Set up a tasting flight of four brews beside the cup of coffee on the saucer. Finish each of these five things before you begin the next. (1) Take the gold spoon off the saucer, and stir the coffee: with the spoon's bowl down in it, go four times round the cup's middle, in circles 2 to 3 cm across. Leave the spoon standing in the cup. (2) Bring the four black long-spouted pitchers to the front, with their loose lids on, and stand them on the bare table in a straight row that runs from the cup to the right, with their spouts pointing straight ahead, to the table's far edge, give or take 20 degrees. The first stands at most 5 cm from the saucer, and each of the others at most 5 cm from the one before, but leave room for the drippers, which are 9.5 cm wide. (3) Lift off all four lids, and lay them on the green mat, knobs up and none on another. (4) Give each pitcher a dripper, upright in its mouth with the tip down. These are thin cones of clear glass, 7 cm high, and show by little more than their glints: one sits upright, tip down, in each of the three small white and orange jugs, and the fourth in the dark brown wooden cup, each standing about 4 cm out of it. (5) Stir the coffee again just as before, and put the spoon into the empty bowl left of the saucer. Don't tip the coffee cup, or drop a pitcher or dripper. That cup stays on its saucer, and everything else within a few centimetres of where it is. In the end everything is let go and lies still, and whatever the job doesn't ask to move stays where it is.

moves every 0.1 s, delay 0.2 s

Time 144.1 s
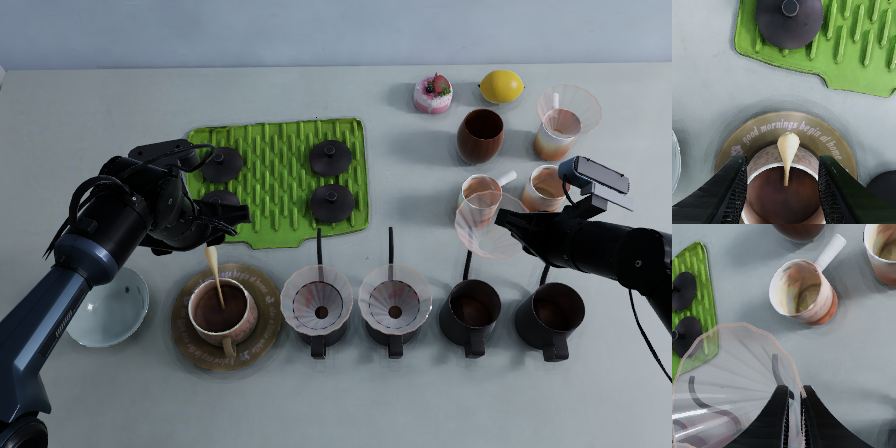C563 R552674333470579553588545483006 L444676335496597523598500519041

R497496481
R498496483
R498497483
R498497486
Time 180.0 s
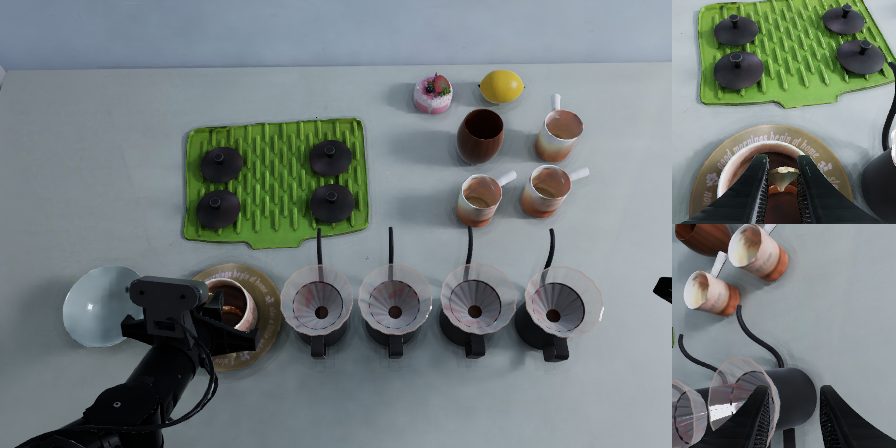C563 R594671313469576557583551476027 L451678316510560579599499488017

L498501501
L498501501
hold
hold
hold
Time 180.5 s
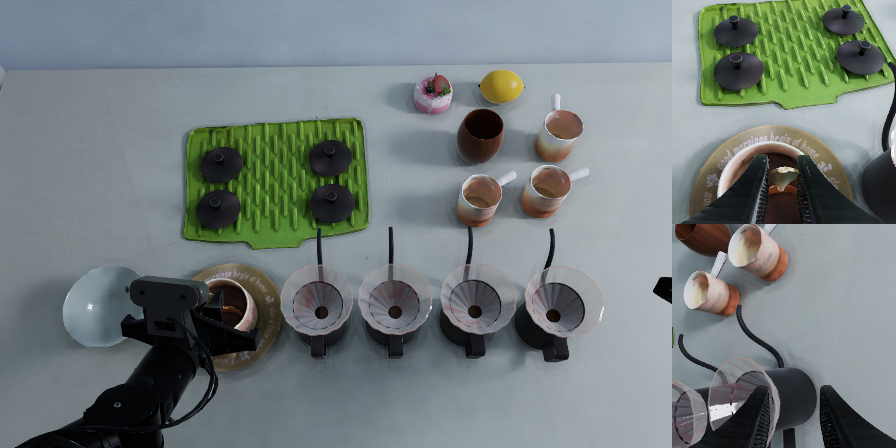C563 R594671313469576557583551476027 L451678316510560579599499488017

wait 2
L500491503499500501490
L500483505499501502490
L500471509498502504490
L499463510497502504490
L495459511495503504490
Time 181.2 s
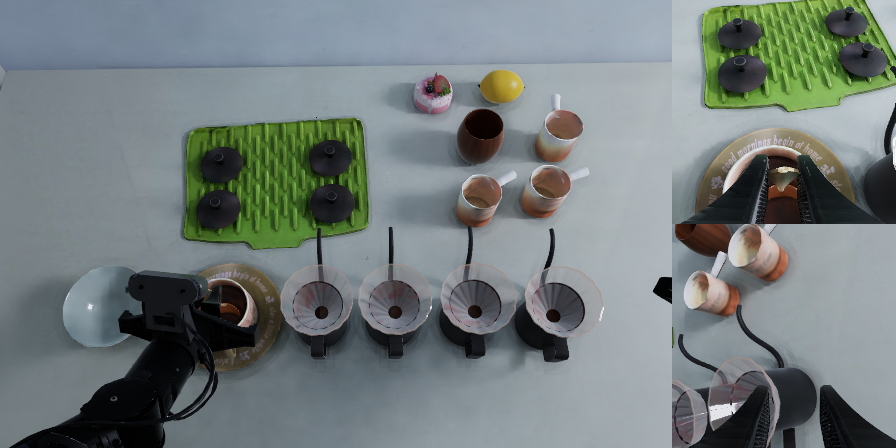C563 R594671313469576557583551476027 L450675317508561578599502488017

L491459510493503504490
L481471511488504503490
L474483513484504503490
L469496515481505502490
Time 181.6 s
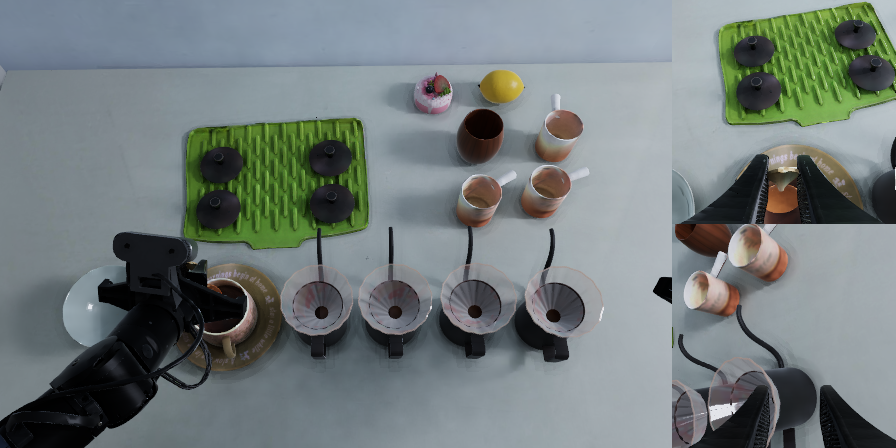C563 R594671313469576557583551476027 L446662322504567574599507488017

L469505516480505501490
L468508516480505500490
L468509517481504499490
L467510516481503499490
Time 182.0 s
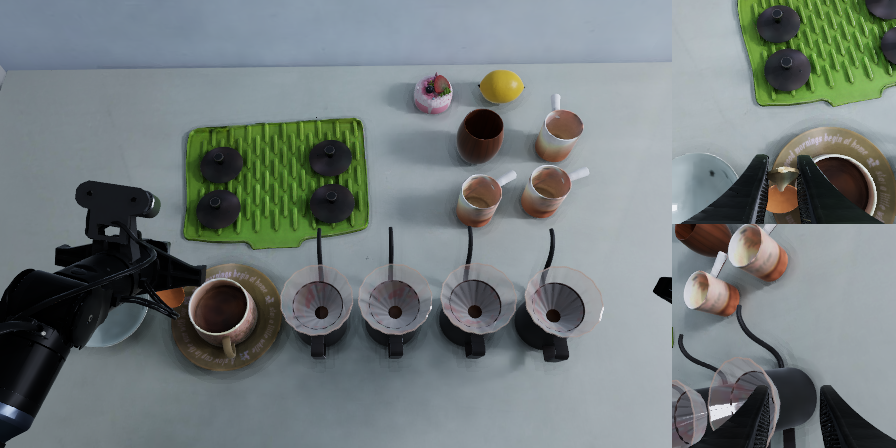C563 R594671313469576557583551476027 L434663327503584555599507485017

L467510517482503499490
L467514516482503500490
L469517515482503500490
L473523514482502500490
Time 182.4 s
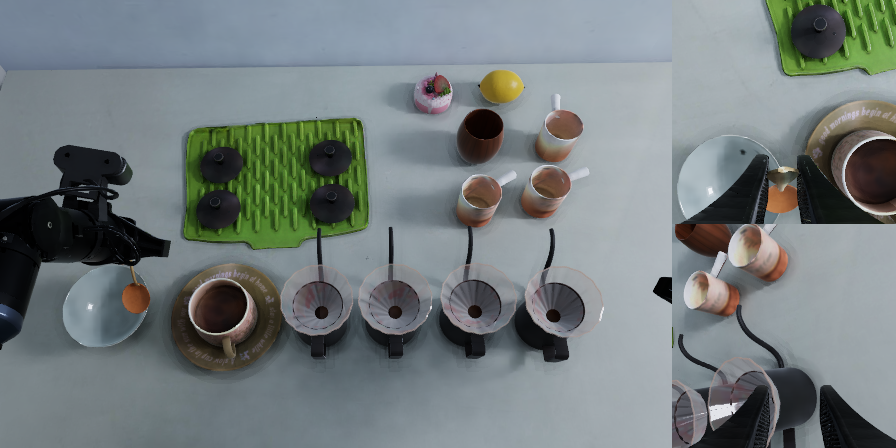C563 R594671313469576557583551476027 L422667332502594534598504482017

L476528514483502500490
L480534512485502500490
L483534511487502500490
L490524508491502500490
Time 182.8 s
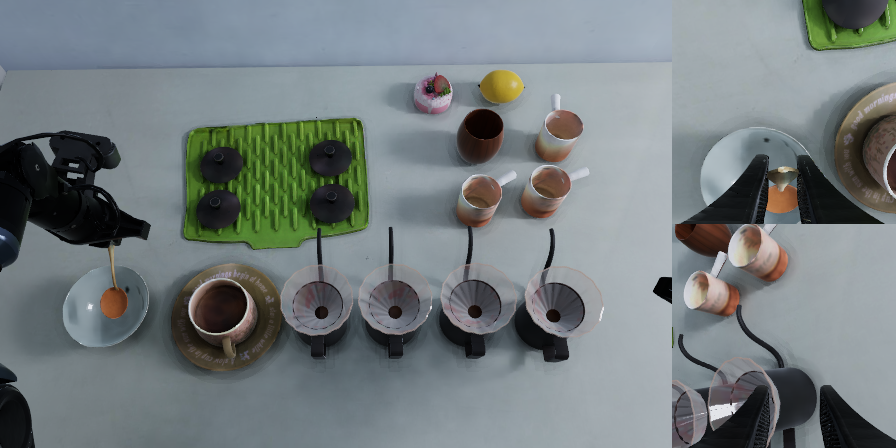C563 R594671313469576557583551476027 L413679337501599512598501480017

L494520507494501500490
L496517507495501500490
L496517506495501500490
L497515505496501500490
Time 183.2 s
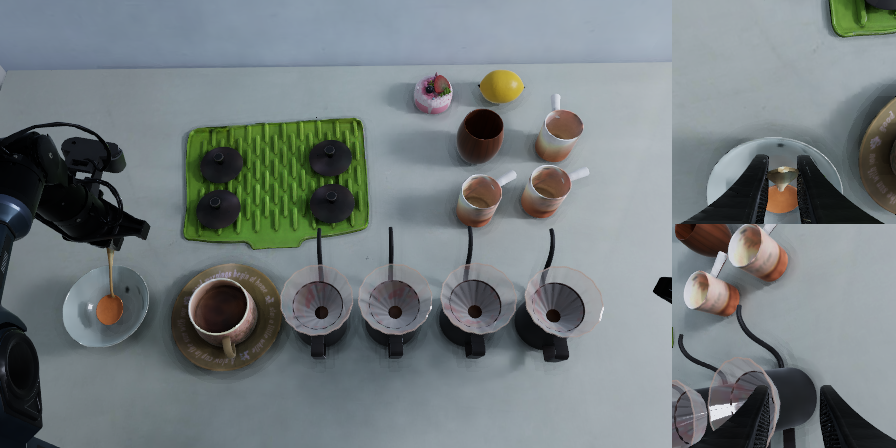C563 R594671313469576557583551476027 L411686338501600503598500480017

L498511505
L498509505499501500490
L498508506499501500490
L498508507
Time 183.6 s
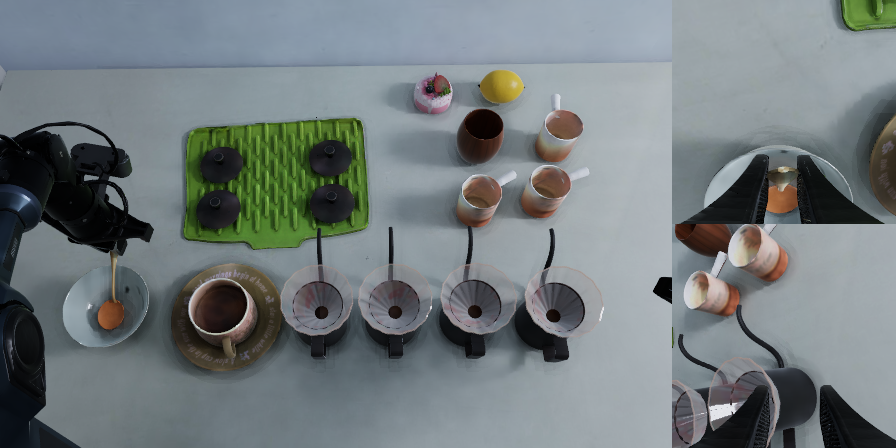C563 R594671313469576557583551476027 L410691338500600498598499479017

L498507507499501500490
L499507507
L499504506
L499502505
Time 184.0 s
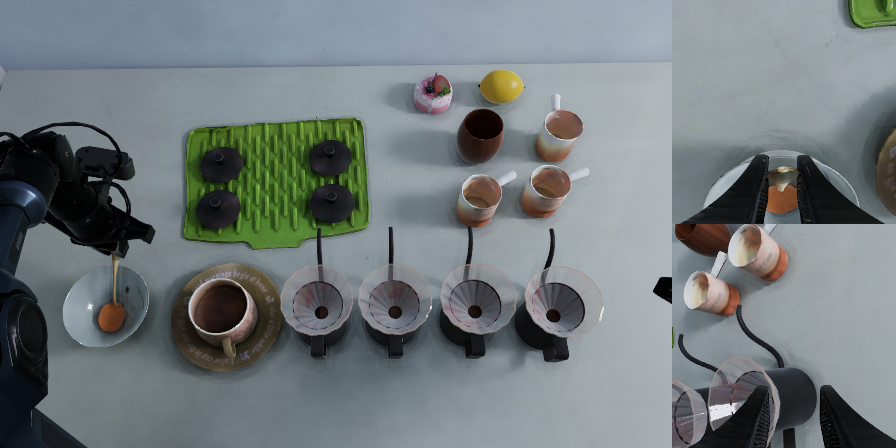C563 R594671313469576557583551476027 L409694339500600495598499479017

L500500505
L500500505
L500500505
L500500505
L500499504
L500499504
L500499503
L500500502
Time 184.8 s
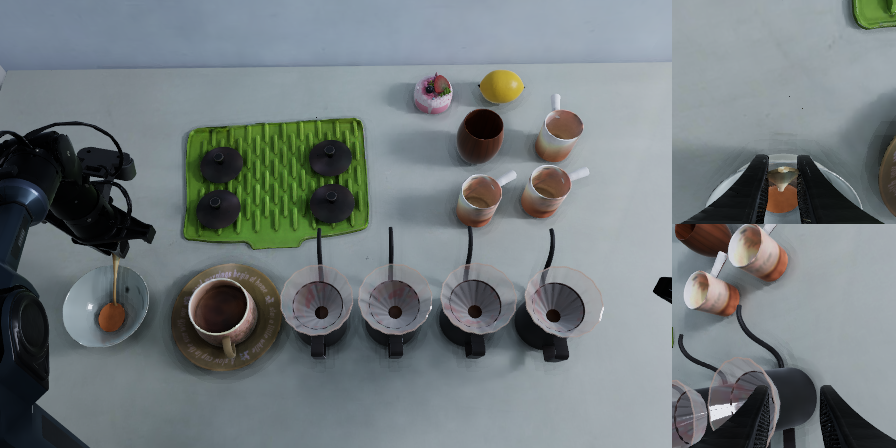C563 R594671313469576557583551476027 L409694339500600495598499479017

hold
hold
hold
hold
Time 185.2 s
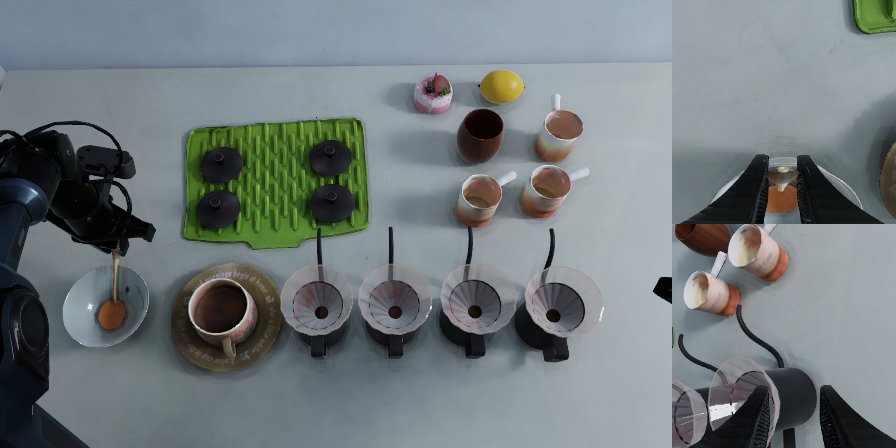C563 R594671313469576557583551476027 L409694340500600496598499479017

L501500500500500500530
L501500500500500500530
L500500500500500500523
hold
hold
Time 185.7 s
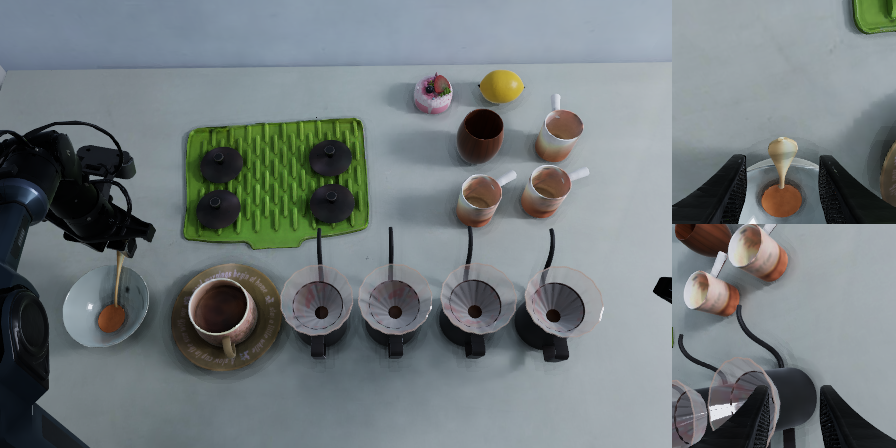C563 R594671313469576557583551476027 L409694340500600496598499479045

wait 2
L500492501503500499500
L500483503507500499500
L501470504513500498500
L501459505517499497500
L501455503519500497500
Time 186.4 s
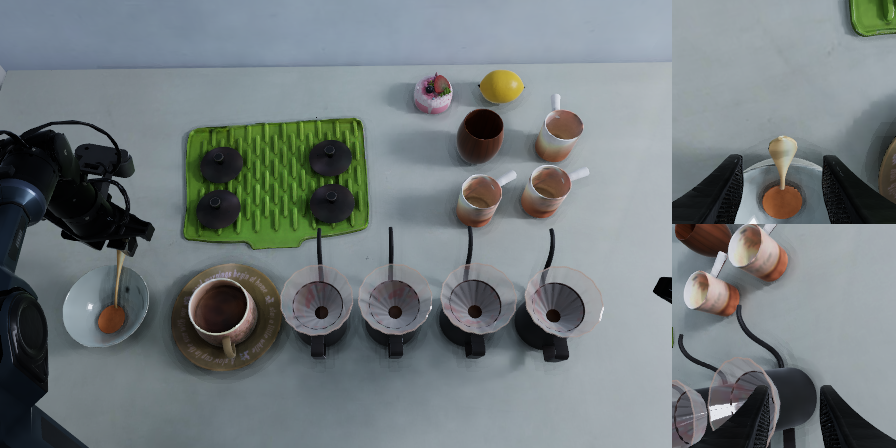C563 R594671313469576557583551476027 L409688341501600504598499478045

L502455501520500496500
L502463499517500497500
L502471499514500497500
L502484499508500498500
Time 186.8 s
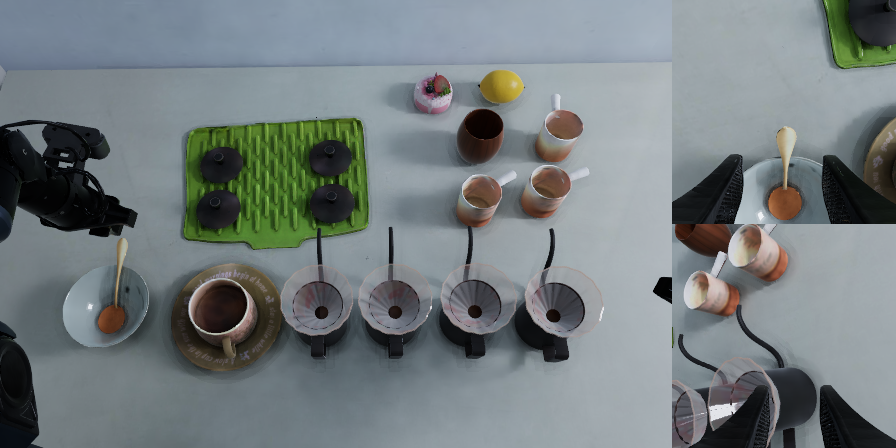C563 R594671313469576557583551476027 L409675343506597525598500479045

L502493498504500499500
L502498497
L502499497
L502498497
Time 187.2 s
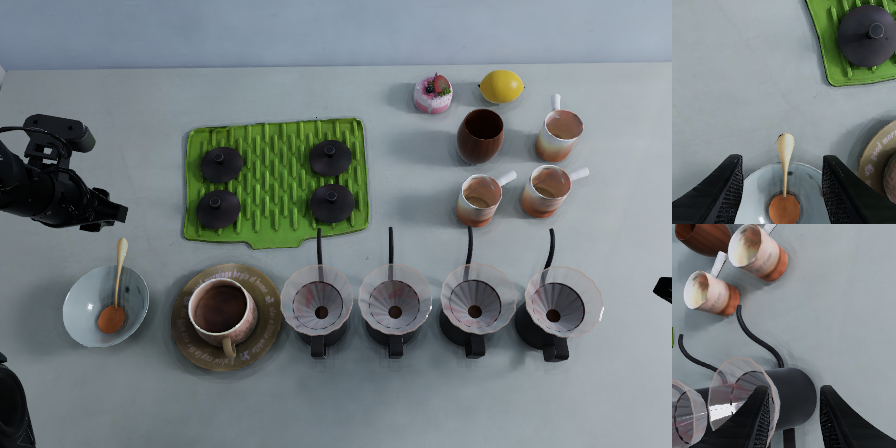C563 R594671313469576557583551476027 L409672343507595529598500478045

L502498498
L501498498
hold
hold
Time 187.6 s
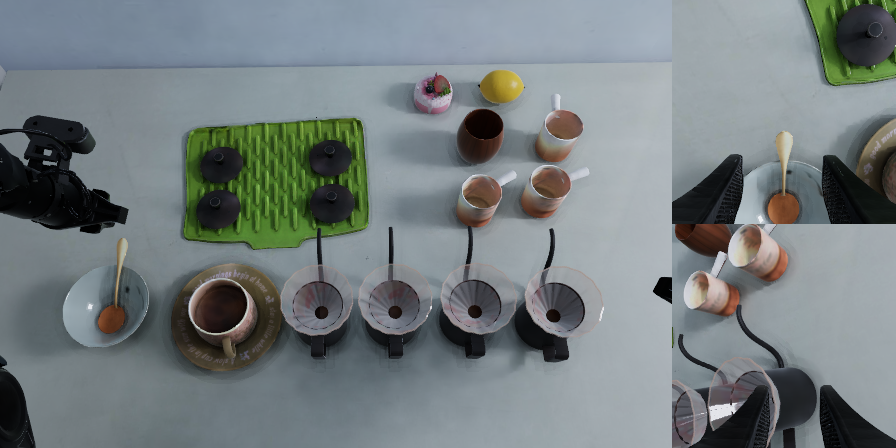C563 R594671313469576557583551476027 L409672342507595530598500479045

hold
hold
hold
hold
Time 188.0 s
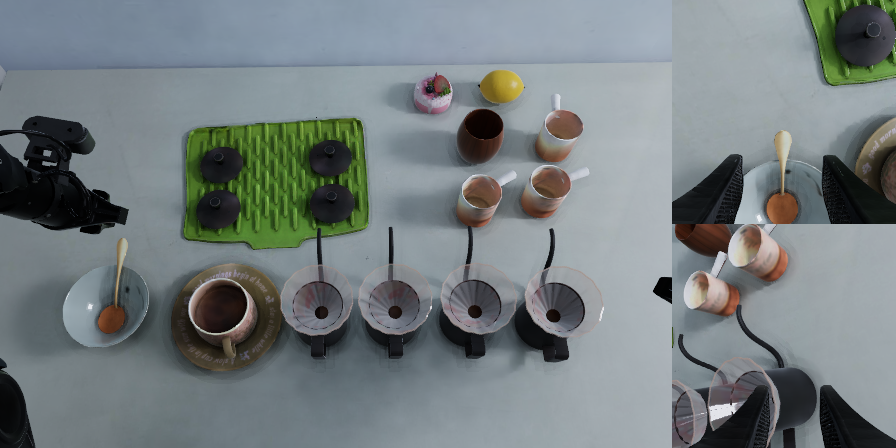C563 R594671313469576557583551476027 L410672342507595530598499479045

hold
hold
hold
hold
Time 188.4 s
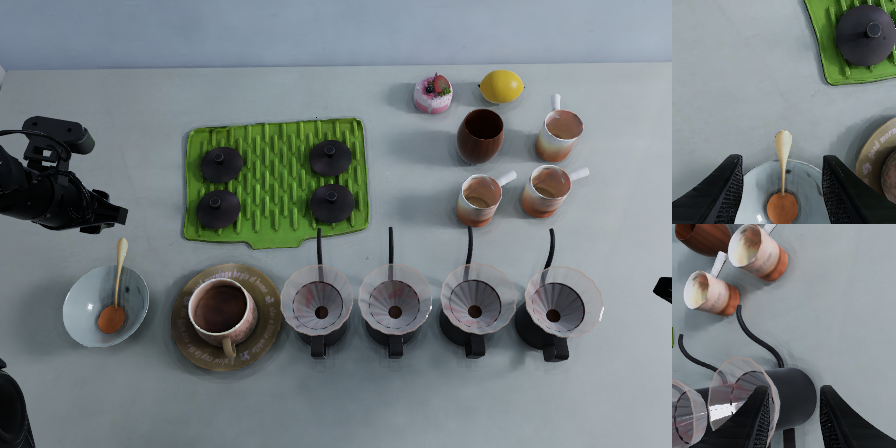C563 R594671313469576557583551476027 L409672342507595530598499479045

hold
hold
hold
hold
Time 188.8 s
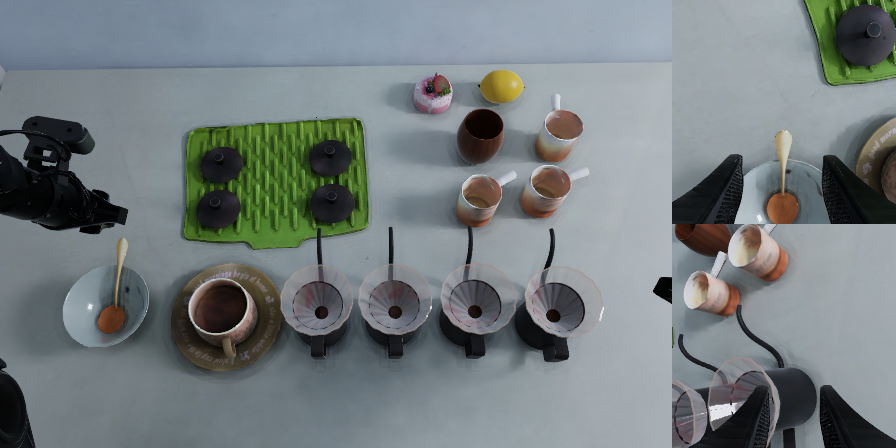C563 R594671313469576557583551476027 L409672342507595530598499479045

hold
hold
hold
hold
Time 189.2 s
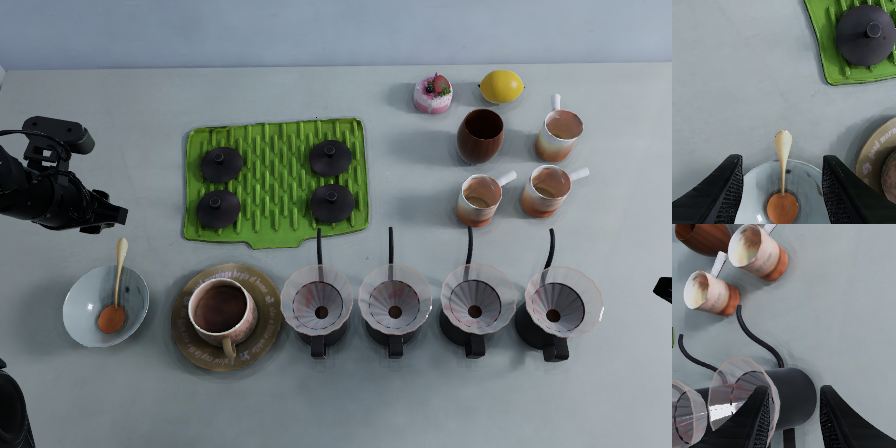C563 R594671313469576557583551476027 L409672342507595530598499479045

done
